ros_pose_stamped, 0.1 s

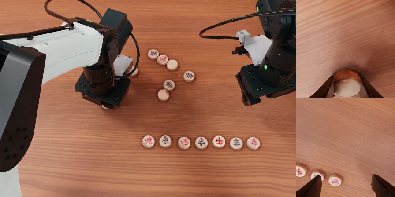R 308 -203 84, -1 0 -100, 33 -94 0, 57. L 325 120 13, 1 1 -100, -37 -93 -1, 23. Camera -7 20 707, 44 1 -90, 1 -100 0
right_pose: {position: {x: 0.3076, y: -0.2035, z: 0.0845}, orientation: {x: -0.986, y: -0.169, z: 0.003, w: 0.000}}
right_gripper: {position: 0.0572}
left_pose: {position: {x: 0.3251, y: 0.1198, z: 0.0132}, orientation: {x: -0.982, y: 0.190, z: -0.004, w: 0.005}}
left_gripper: {position: 0.0231}

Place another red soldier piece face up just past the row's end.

right_pose: {position: {x: 0.3044, y: -0.1992, z: 0.0892}, orientation: {x: -0.986, y: -0.168, z: -0.012, w: 0.015}}
right_gripper: {position: 0.0584}
left_pose: {position: {x: 0.3283, y: 0.1176, z: 0.0287}, orientation: {x: -0.981, y: 0.194, z: -0.025, w: 0.000}}
left_gripper: {position: 0.0000}
